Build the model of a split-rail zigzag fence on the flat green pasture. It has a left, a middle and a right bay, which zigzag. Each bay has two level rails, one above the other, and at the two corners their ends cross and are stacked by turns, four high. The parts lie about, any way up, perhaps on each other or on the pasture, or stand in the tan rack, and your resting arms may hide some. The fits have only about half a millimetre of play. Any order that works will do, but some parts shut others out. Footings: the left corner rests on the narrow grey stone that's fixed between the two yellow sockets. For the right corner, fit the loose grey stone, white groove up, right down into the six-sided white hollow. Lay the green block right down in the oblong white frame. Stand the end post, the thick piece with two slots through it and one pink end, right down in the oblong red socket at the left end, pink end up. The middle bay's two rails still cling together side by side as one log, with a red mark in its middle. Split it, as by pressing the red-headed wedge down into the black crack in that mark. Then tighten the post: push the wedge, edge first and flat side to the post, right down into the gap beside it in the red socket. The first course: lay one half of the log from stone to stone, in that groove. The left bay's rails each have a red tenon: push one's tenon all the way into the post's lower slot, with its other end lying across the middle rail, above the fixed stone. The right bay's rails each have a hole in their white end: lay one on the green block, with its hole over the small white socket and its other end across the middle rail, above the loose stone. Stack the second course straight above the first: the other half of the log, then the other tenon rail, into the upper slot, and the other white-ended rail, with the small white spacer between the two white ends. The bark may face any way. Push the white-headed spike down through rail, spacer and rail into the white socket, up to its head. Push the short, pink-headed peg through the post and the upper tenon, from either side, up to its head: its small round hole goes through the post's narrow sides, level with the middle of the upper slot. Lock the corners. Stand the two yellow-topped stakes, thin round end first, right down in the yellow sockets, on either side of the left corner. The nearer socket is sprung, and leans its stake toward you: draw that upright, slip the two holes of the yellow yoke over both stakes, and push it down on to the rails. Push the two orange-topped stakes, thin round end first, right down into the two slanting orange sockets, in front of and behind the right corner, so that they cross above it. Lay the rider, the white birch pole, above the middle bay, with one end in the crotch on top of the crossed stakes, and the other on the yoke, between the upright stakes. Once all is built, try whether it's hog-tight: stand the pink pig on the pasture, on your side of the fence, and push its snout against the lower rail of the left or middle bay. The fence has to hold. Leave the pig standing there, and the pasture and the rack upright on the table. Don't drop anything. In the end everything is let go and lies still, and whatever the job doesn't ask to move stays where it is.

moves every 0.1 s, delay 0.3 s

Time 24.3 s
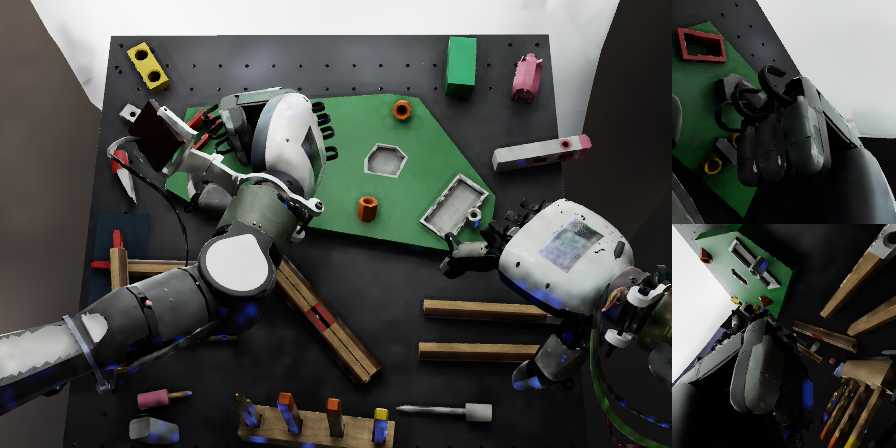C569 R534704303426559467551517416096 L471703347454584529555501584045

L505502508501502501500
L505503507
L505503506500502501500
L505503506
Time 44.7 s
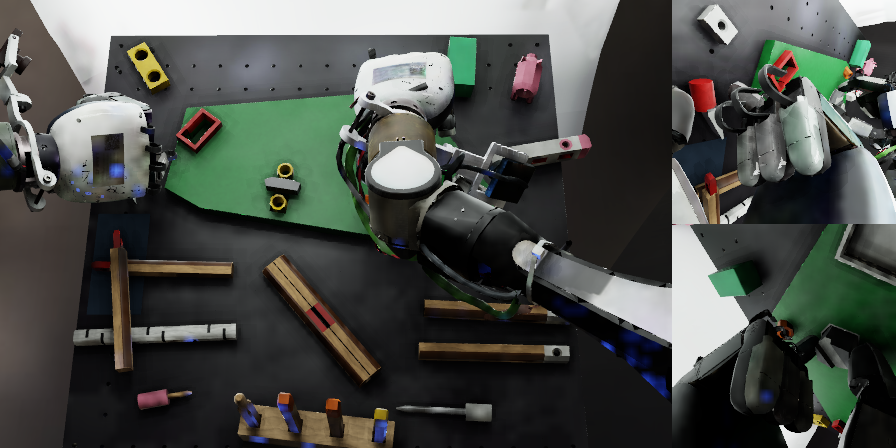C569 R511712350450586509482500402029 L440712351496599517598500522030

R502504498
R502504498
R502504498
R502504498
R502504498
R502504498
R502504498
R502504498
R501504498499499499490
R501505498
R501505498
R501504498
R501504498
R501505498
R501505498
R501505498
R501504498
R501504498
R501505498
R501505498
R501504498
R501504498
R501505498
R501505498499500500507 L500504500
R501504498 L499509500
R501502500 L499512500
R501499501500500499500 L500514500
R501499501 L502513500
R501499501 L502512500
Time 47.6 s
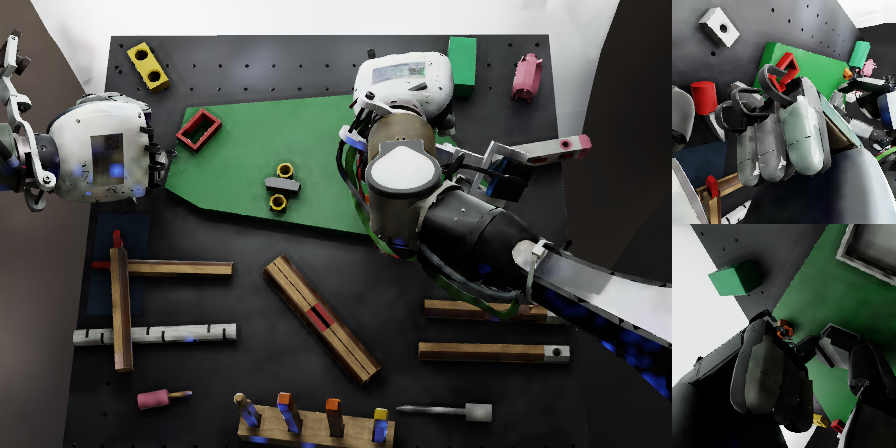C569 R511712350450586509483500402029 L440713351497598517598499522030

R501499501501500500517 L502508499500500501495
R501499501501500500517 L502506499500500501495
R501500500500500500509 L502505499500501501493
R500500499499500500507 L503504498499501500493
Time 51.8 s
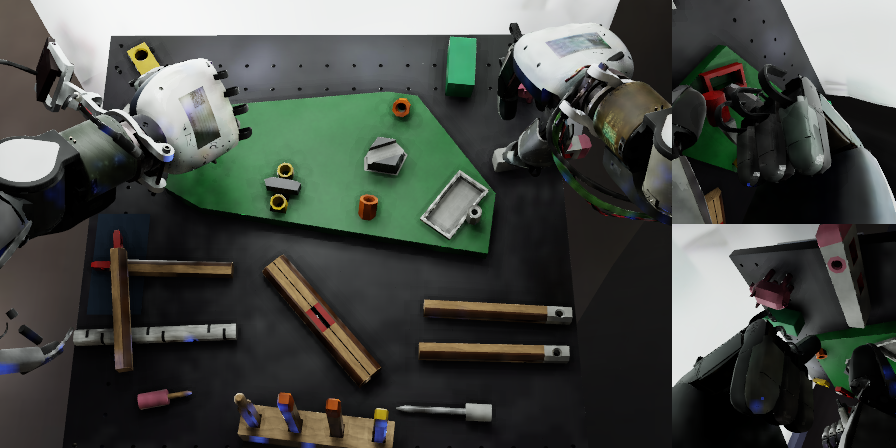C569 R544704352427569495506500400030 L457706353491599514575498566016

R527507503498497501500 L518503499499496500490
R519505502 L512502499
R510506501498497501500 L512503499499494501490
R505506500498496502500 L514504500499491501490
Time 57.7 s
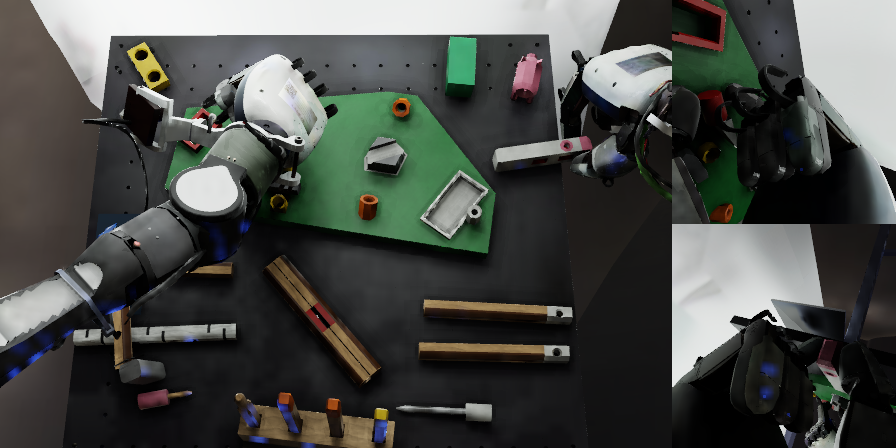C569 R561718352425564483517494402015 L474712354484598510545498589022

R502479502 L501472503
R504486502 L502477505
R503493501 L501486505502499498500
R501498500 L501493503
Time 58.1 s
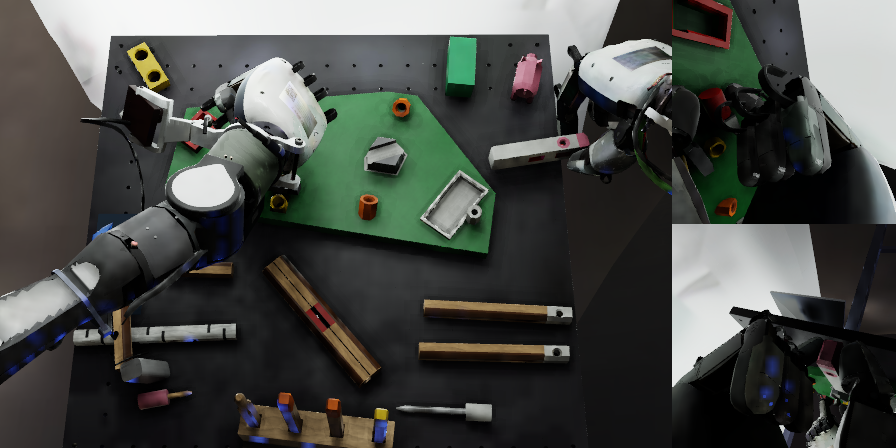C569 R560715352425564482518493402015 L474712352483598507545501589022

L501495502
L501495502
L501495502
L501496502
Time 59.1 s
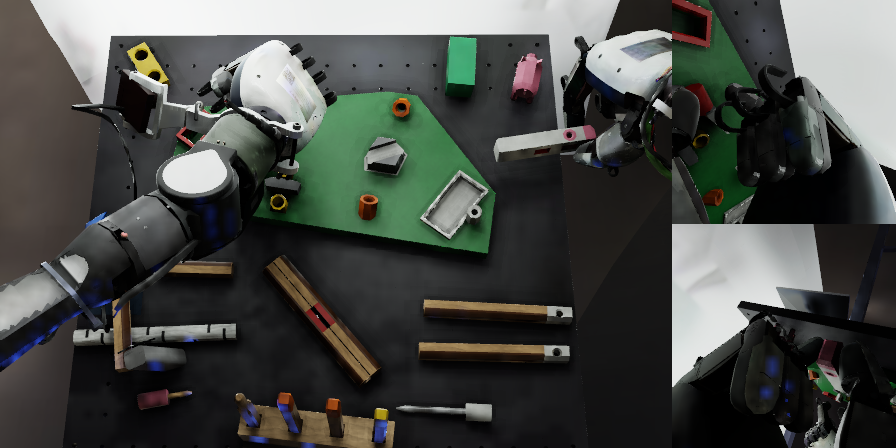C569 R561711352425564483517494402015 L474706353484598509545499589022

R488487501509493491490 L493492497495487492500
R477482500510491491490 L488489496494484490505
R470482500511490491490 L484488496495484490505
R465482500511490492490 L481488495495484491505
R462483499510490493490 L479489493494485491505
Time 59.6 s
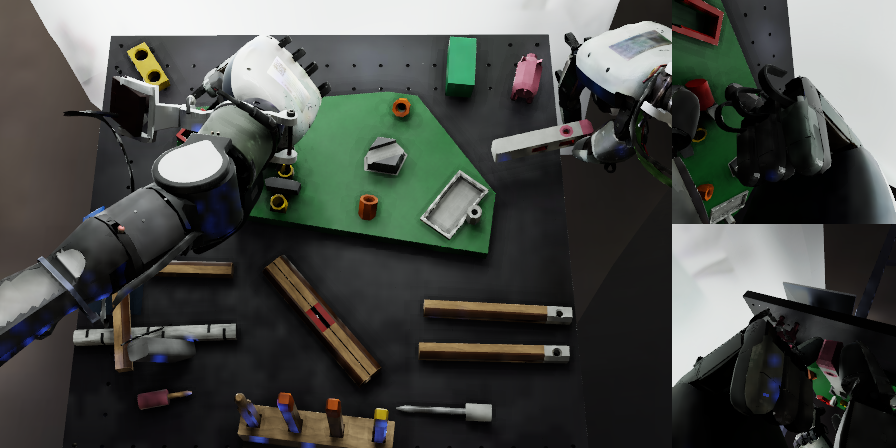C569 R559708353432572484522499403015 L473705352491600502535501594023

R473489498506494496490 L486492496496490494505
R473491499505494496490 L485493496497491495505
R470490501508492493490 L483493493496489493505
R473491501507493495490 L486494493496490494500
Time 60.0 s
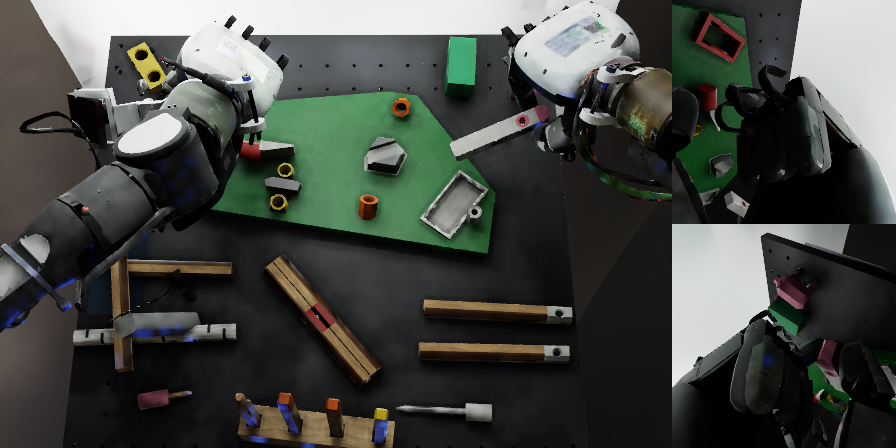C569 R546702353444581487536510407015 L467701350504600494516506599024

R465491498506492497490 L481493494497489494505
R460491499507490495490 L480493492496488492500
R466492499506492496490 L482494493496490494500
R470494499505495495490 L478493493496488494505
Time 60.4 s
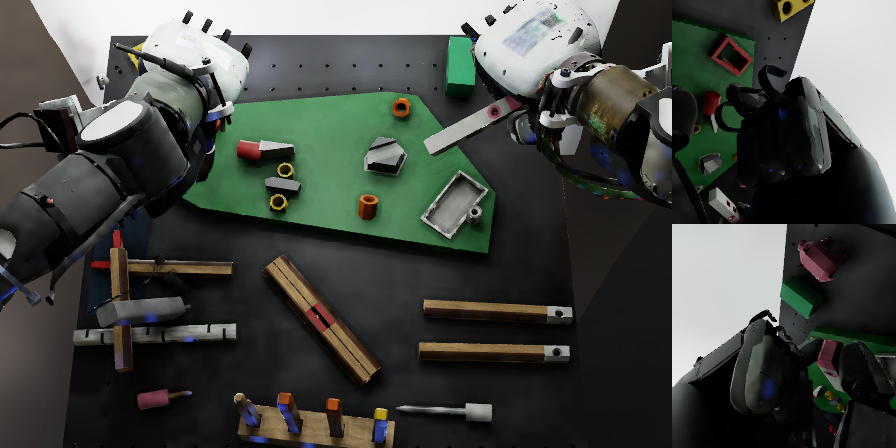C569 R539698355452587491544515411015 L463698348513599489503510599025

R473495500505499494490 L476492491495486492500
R467494500507496493490 L474491490494486491505
R458492499508492493490 L473491491495486492500
R460494498507491494490 L478493493497488494500
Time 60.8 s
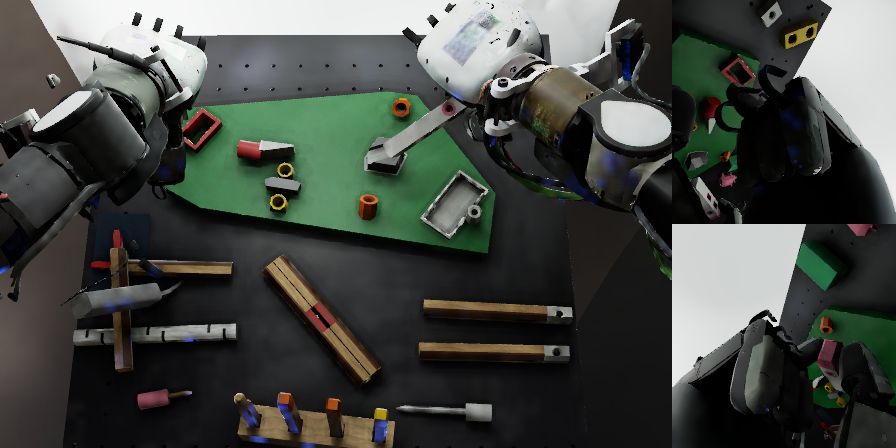C569 R529695355459591494552518416015 L457696344525596486490517598027

R459494499507491494490 L479494493496489494500
R459494500508492492490 L479494491495489493500
R463494500507493493490 L481495493496489494500
R460495499507493493490 L478495494497488494505
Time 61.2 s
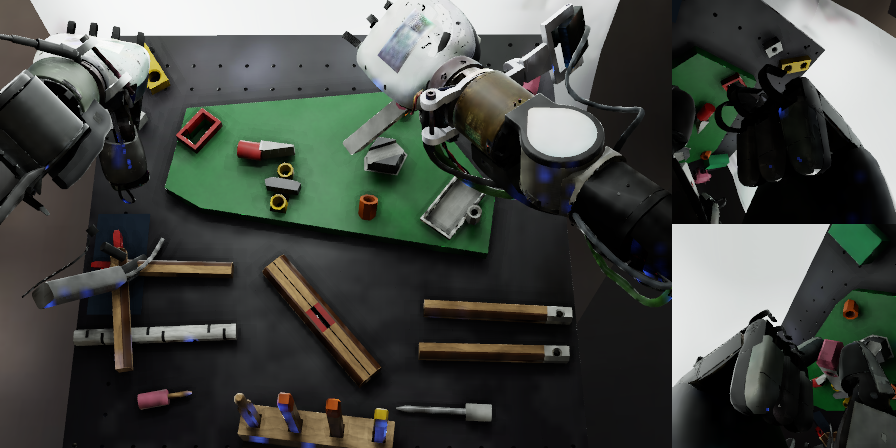C569 R517692356469595501560521423015 L449694341538591484476526593028

R458495499508494492490 L477495492496488493505
R461496499507495493490 L480495493496489494500
R460496499507495492490 L479495494496488494500
R459497500509495490490 L480494493495487493500
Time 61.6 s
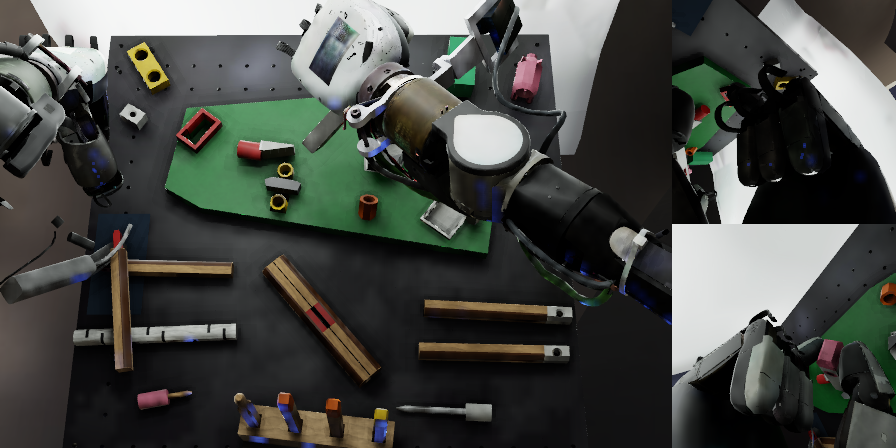C569 R505689357480598509569521431015 L443692338548586485466534588028

R465498500507496493490 L483495494496489494500
R462499499507496491490 L481496494496488493500
R460498500509497489490 L481496493495486492500
R467499499507498493490 L484497495496490494500
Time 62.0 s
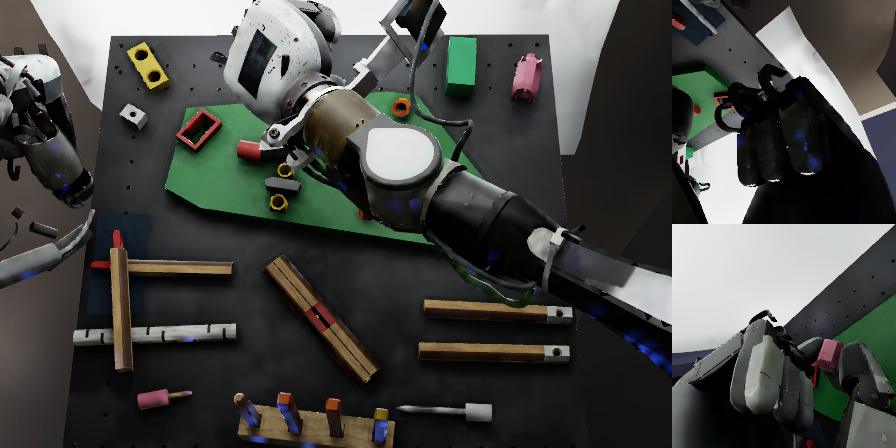C569 R492688358491598519575519437015 L437690335558581487457543579029

R464501497507498491490 L484497496496490494500
R467502499508499488490 L487496496496488493500
R474502499506500492490 L490497497497491495500
R474504496505500492490 L490498497497492496500
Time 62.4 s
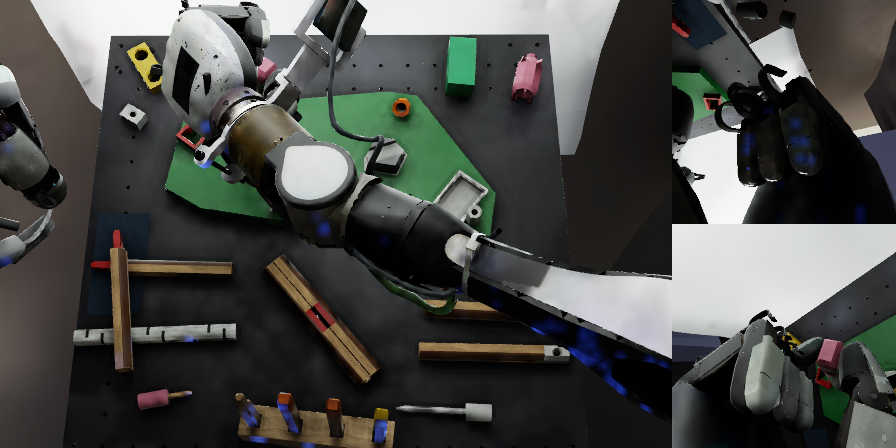C569 R480686359503596529579516441015 L431689333567574492451553569029

R478504498506501490490 L493499498497492495500
R480505499506502491490 L494499498498493496500
R484504497503501495490 L494500499499495498500
R487504497503501494490 L495500499498496498500
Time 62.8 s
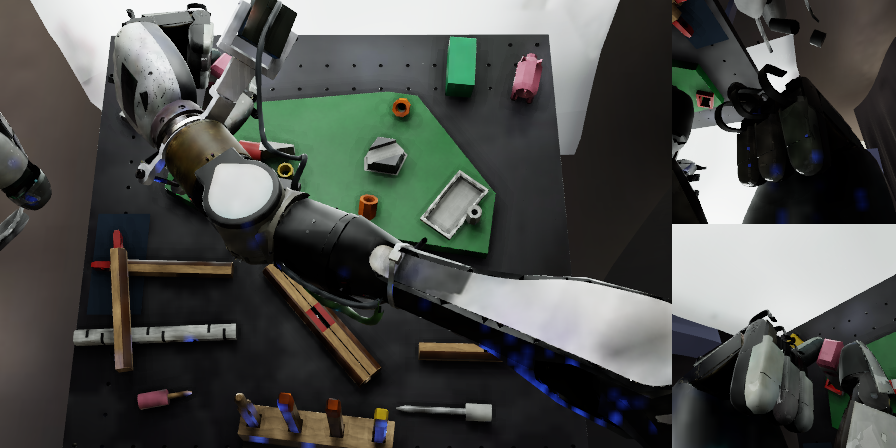C569 R472686360516591538581510442015 L429688332573568496447560560029

R489503499504502492490 L496500499498497498500
R490504500504504492490 L496500499499497498500
R488505498504503493490 L498500499499497498500
R487506497505505491490
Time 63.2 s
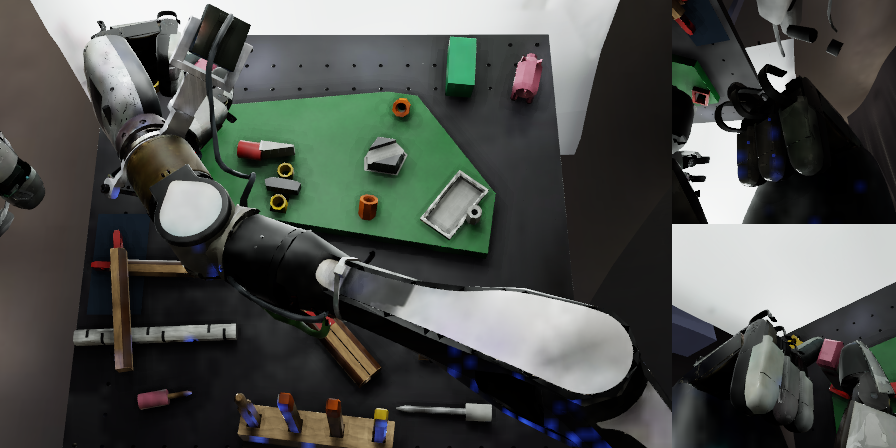C569 R468687360526587543580505441015 L427687331576565500446563555029

R488506497506507489490 L497501500
R490505496504506492490 L498500500
R491504495501503496490
R494502496
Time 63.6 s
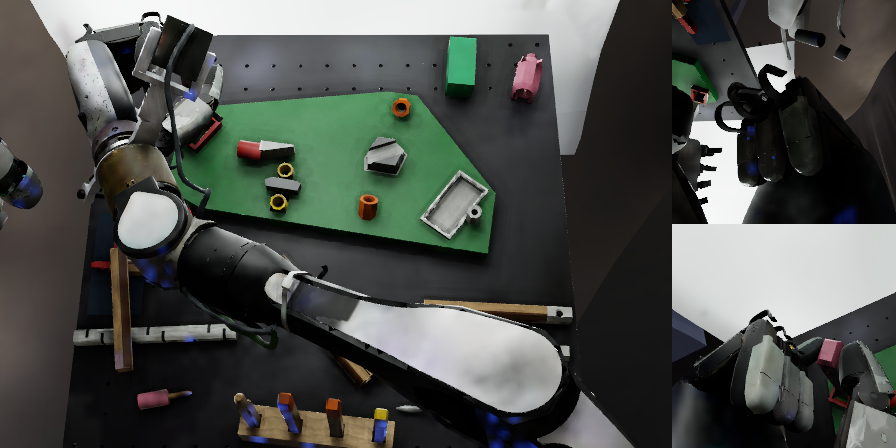C569 R466688361536581546577501437015 L427687331577564501446565554029

R498501498
hold
hold
hold
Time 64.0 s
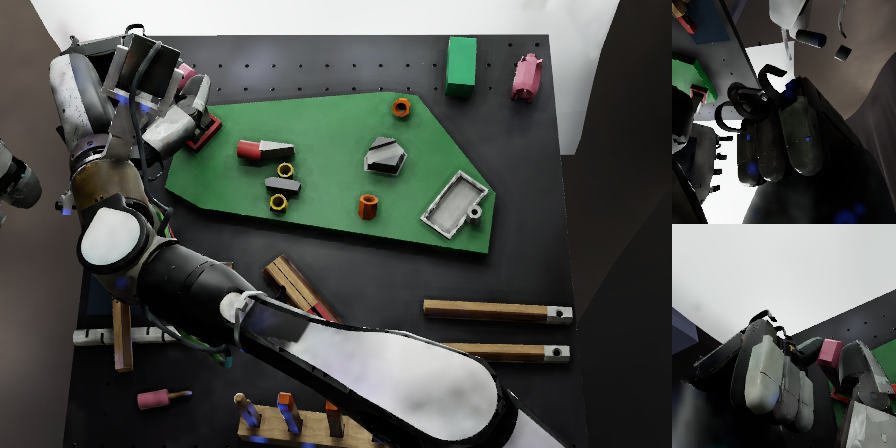C569 R463690360544577545574497433015 L427687331577564501446565553029

hold
hold
hold
R498503499
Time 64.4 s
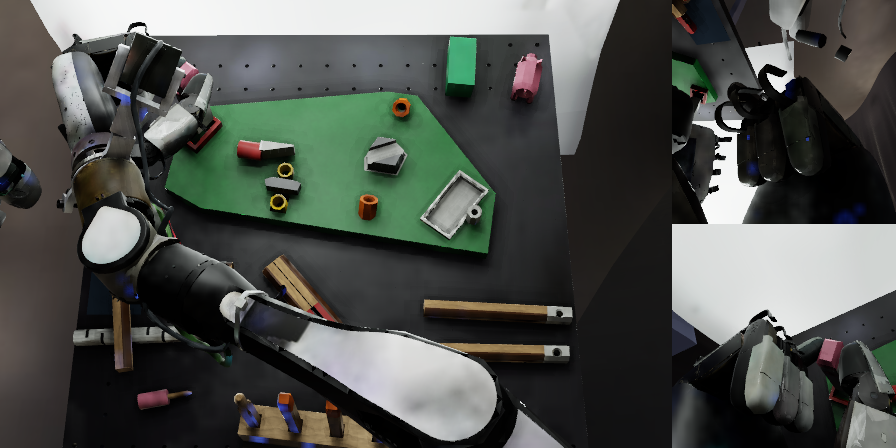C569 R463689360545577545573497432015 L427687331577564501445565553029

R497506499
R496507499
R497509499
R498508499
R499507499
R499508499
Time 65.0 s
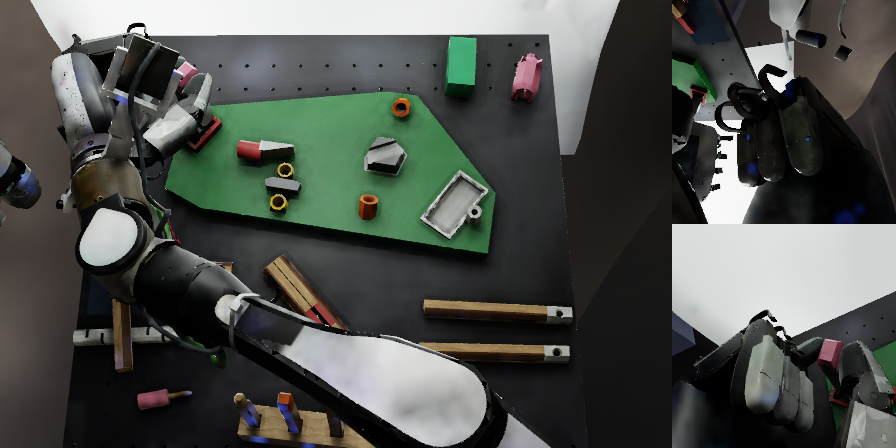C569 R463690360546576546573497432015 L427687331577564501445565553029

R499511498
R499512498
R498514497
R498516497
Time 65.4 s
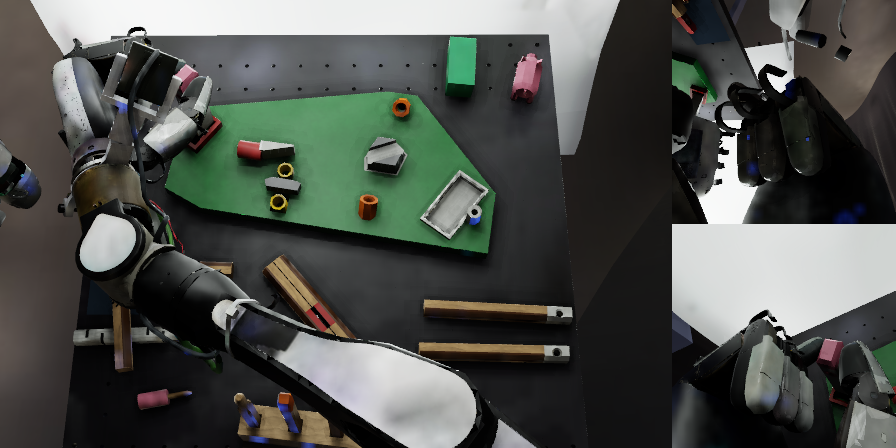C569 R463691360546575547573497432015 L427687331577564501445565553029

R498518496497499502490
R498518495497499502490
R497517494496498502490
R496513494497498501490
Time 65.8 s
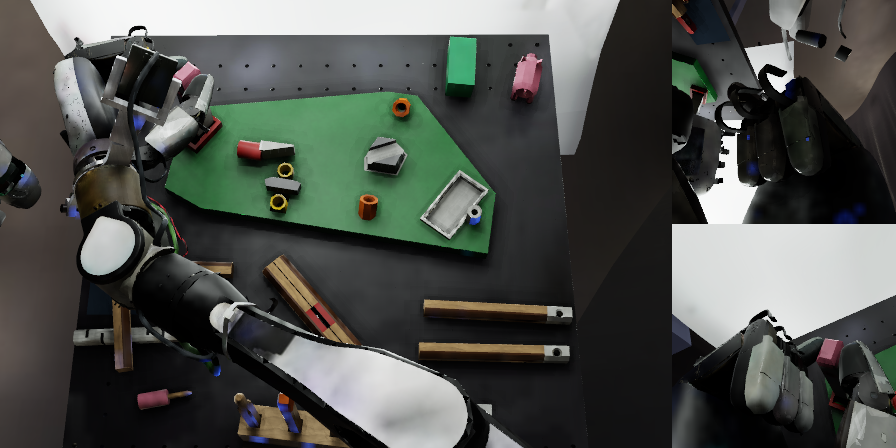C569 R463691361548573548572499431015 L427687331577564501445565553029

R498505497
R499503498
R499503498
R499503499
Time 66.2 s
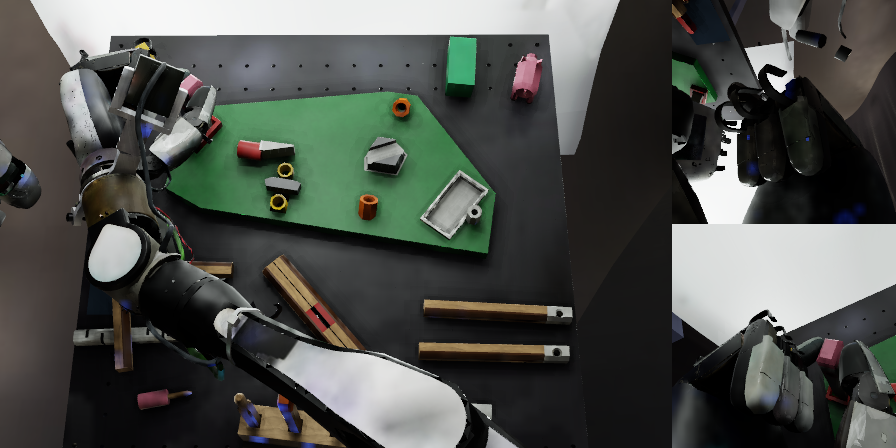C569 R463696360546575547573498432015 L427687331577564501445565553029

R499503499
R499502499
R499502499
R499502499
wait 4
R501498500501500498490
R503496502501499496490
R502499501501499497490
R501502500
R502501501
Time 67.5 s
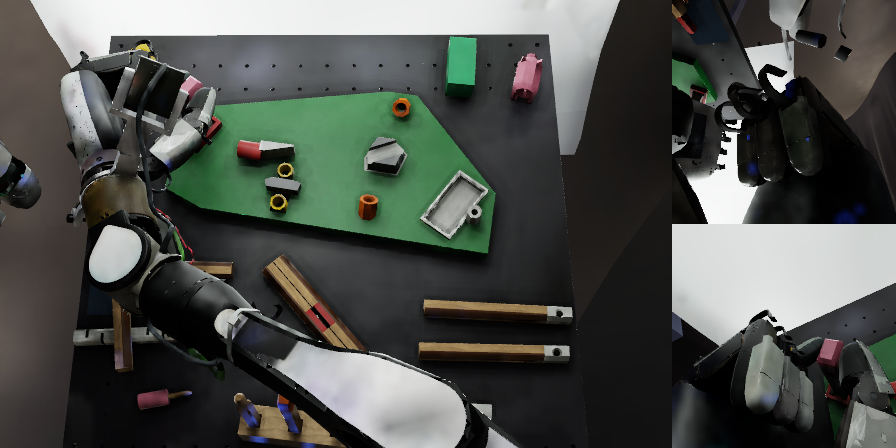C569 R463696360546575547574497432015 L427687331577564501445565553029

R502500501
R502500501
R502500501
R502500501
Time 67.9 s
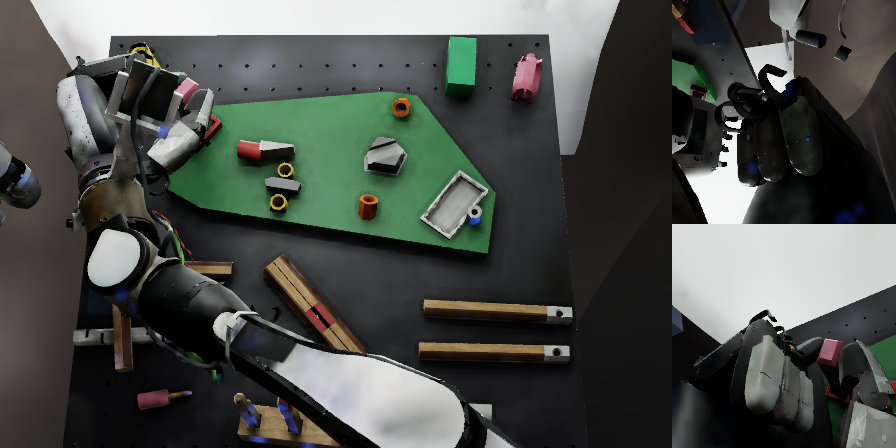C569 R462696360547574548574496433015 L427687331577564501445565553029

R502500501
R502500501
R502499501
R502499501
R502499501
hold
R502498501
R502496502499500499490
R500498501
R500500500498499501490
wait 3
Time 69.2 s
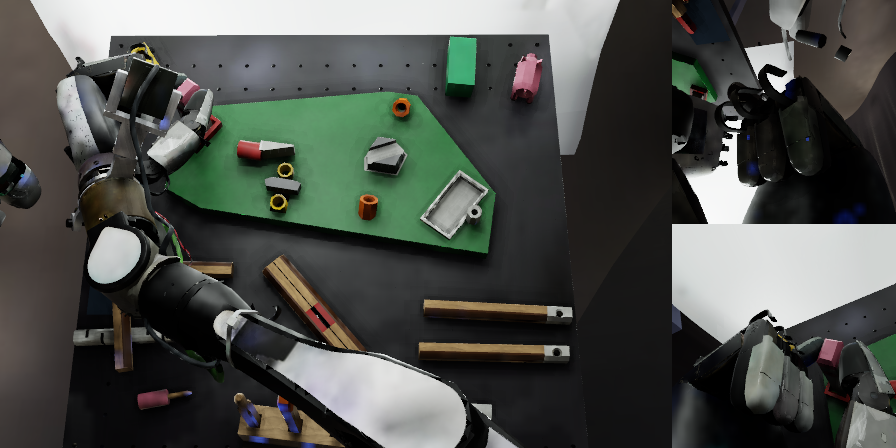C569 R462696360547575547575495434015 L427687331577564501445565553029

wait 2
R501498501499500500490
R500497501497500500490
R500500500497500500490
R500502499498500500490
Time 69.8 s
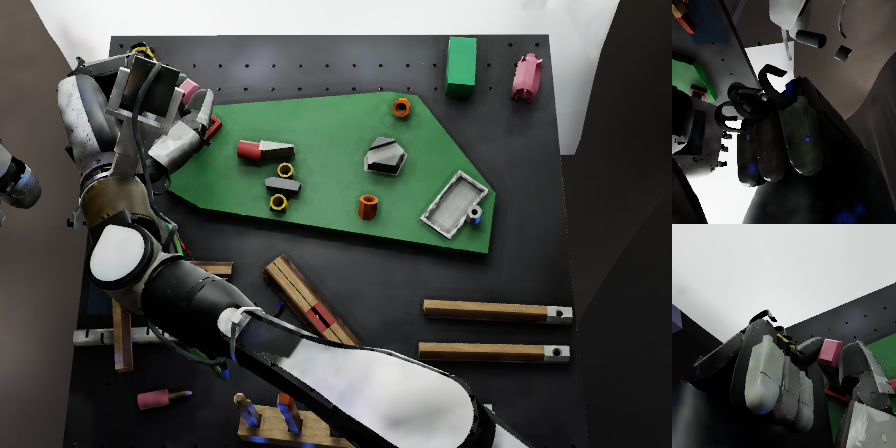C569 R462697360546575547575494434015 L427687331577564501445565553029

hold
hold
hold
hold
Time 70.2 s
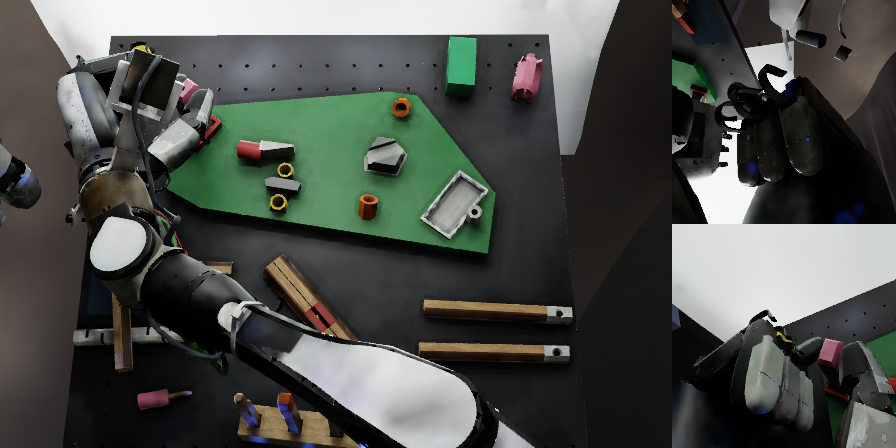C569 R462697360546577544575493435015 L427687331577564501445565553029

R499498501
R498495501501500500490
R498495501
R499495502
R499495502502499500517
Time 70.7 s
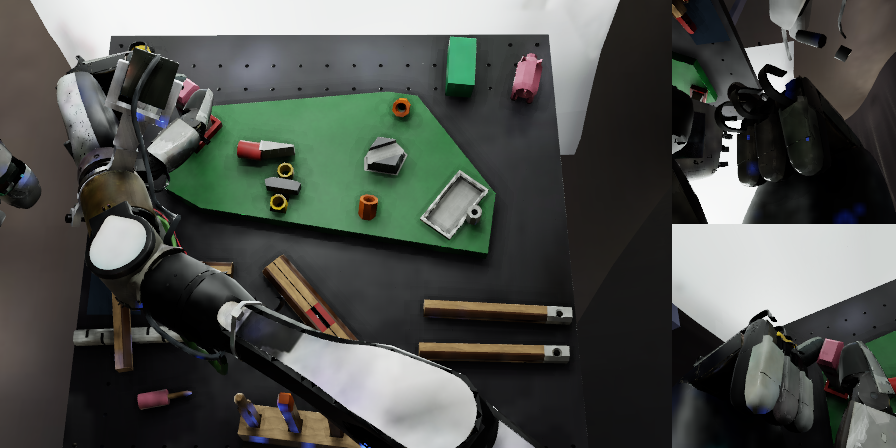C569 R462697360546577544575492435015 L427687331577564501445565553029

R499495502502500500517
R499496502501500500513
R499495502501499500508
R500496502501500500506
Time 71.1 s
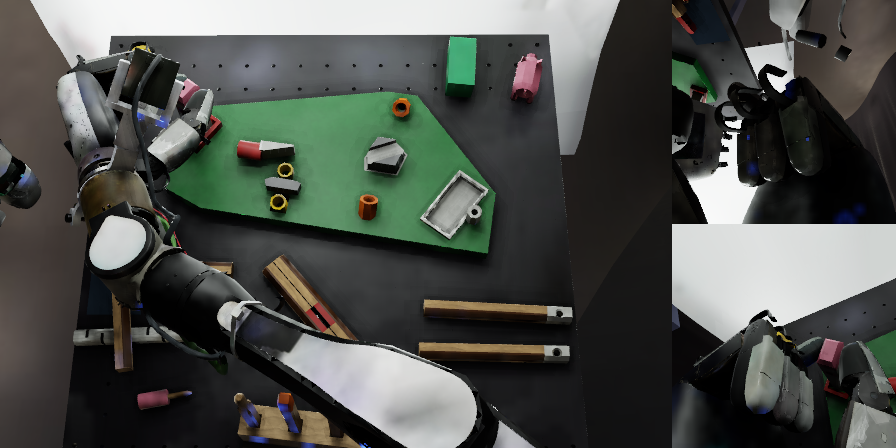C569 R462697360546577544575492434015 L427687331577564501445565553029

R500498501501500500505
hold
hold
R499494500
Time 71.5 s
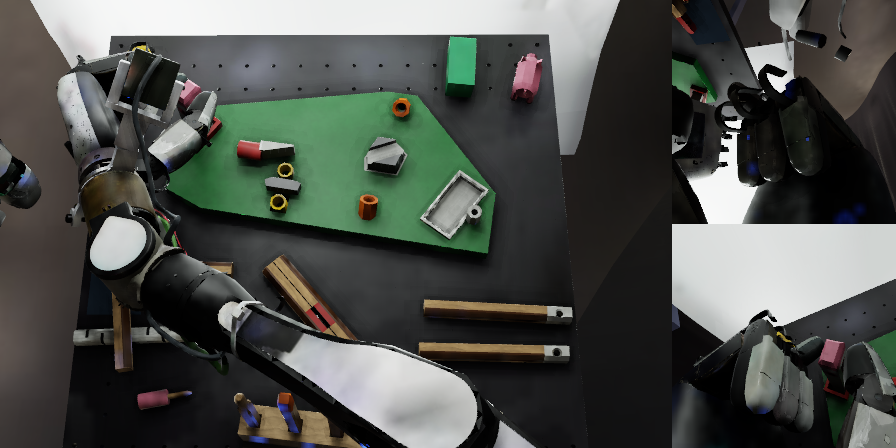C569 R462696360546577544575493435020 L427687331577564501445565553029

R499490500
R498481501
R500475501
R504480501498504506500
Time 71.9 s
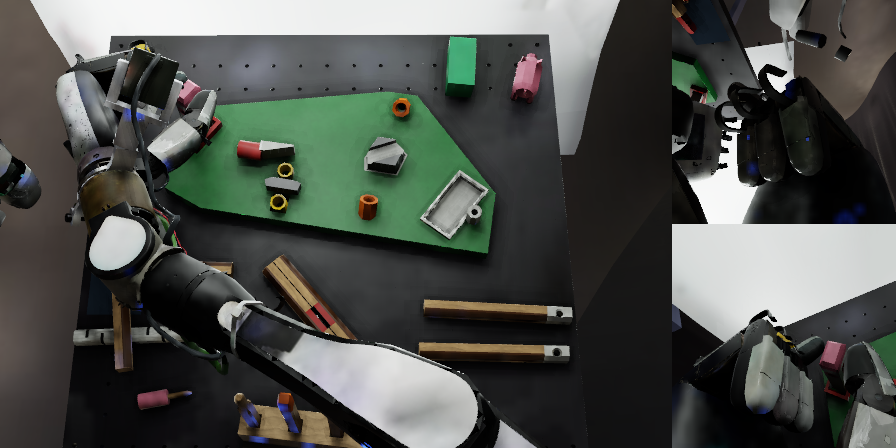C569 R462696360546577545575493435021 L427687331577564501445565553029

R508488501495508513500
R511494501494510515500
R512496502494510514500
R513498501494510514500
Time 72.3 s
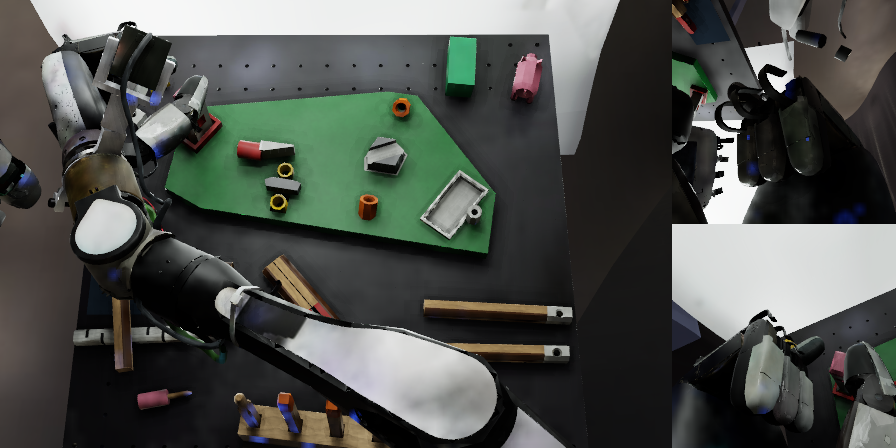C569 R462688359543580542574496433021 L427687331577564501445565553029

R513499500494510515500
R513500500494510514500
R514501500494510514500
R514504499494510514500
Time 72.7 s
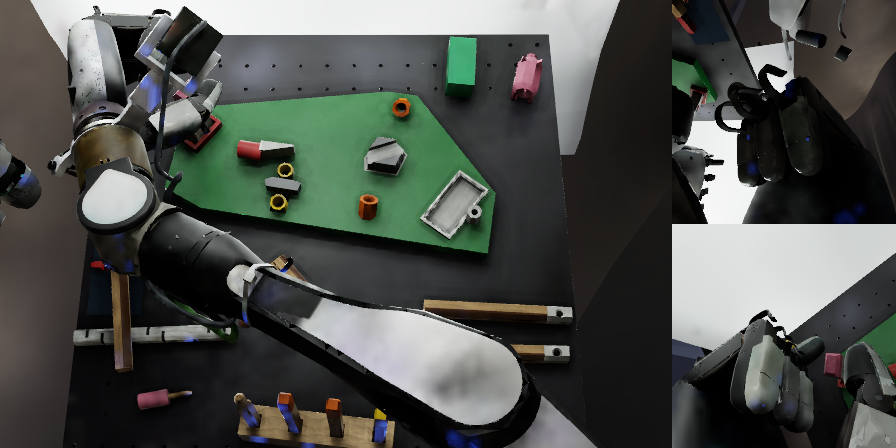C569 R465688359529591529564504423021 L427687331577564501445565553029

R515505499494510514500
R515506498494510515500
R515507498494510514500
R516508498494510514500
